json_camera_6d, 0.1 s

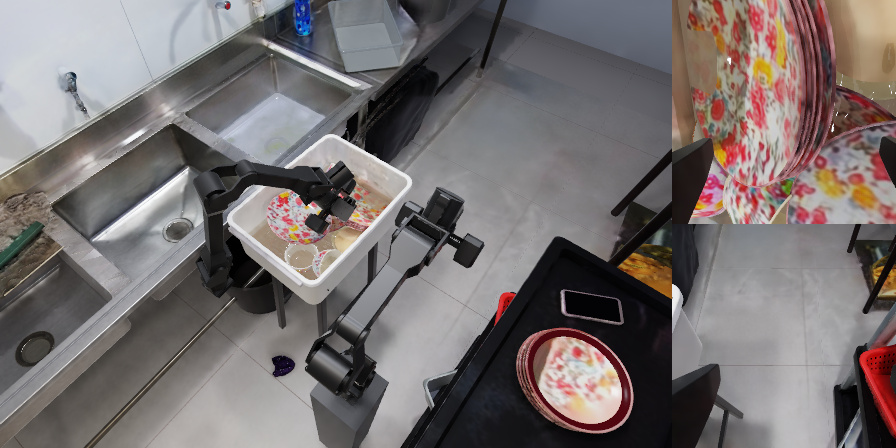R 249 13 941, 46 -12 88, 79 50 -35, 86. L 4 -45 1263, 29 23 93, -57 82 -2, 86. Camera 1062, 0 -57 -82
{"right": {"position": [0.249, 0.013, 0.941], "rotation": [0.400, -0.856, -0.327, 0.791, 0.502, -0.349], "gripper": 0.086}, "left": {"position": [0.004, -0.045, 1.263], "rotation": [0.771, 0.518, -0.370, -0.565, 0.825, -0.025], "gripper": 0.086}}

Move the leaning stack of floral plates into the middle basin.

{"right": {"position": [0.249, 0.013, 0.941], "rotation": [0.398, -0.857, -0.328, 0.792, 0.501, -0.349], "gripper": 0.086}, "left": {"position": [0.005, -0.036, 1.270], "rotation": [0.730, 0.574, -0.370, -0.622, 0.782, -0.015], "gripper": 0.086}}
